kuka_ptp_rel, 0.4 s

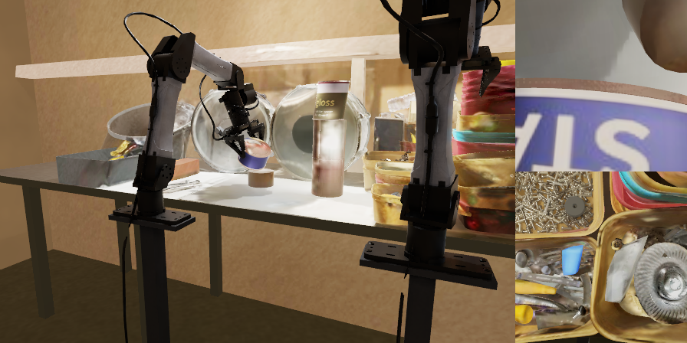R joints -14 77 99 -85 -6 -13, 270 -356 310, 47 -1 -88, 0 -100 1, 93. L joints -8 104 88 -64 18 -87, 365 205 134, 12 -33 -94, 96 -20 19, 92. Camera -654 -284 280, 89 41 -19, 42 -91 0

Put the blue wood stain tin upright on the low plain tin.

R: GRIP(94.0)
L: PTP_REL {A1 7.77, A2 18.03, A3 18.21, A4 -10.72, A5 15.76, A6 -0.19}
L: GRIP(80.9)
